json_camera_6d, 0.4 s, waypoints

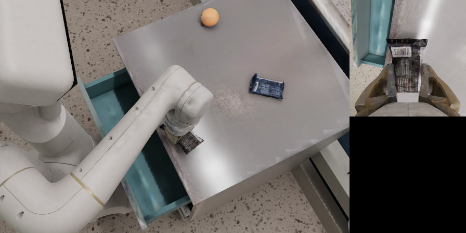R 18 45 996, -1 36 93, 75 -61 24, 49. Camera 1003, 0 -35 -94
{"arm": {"position": [0.018, 0.045, 0.996], "rotation": [-0.658, -0.706, 0.262, 0.753, -0.613, 0.241], "gripper": 0.049}}

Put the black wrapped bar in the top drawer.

{"arm": {"position": [0.011, 0.044, 0.988], "rotation": [-0.630, -0.726, 0.275, 0.777, -0.589, 0.224], "gripper": 0.007}}
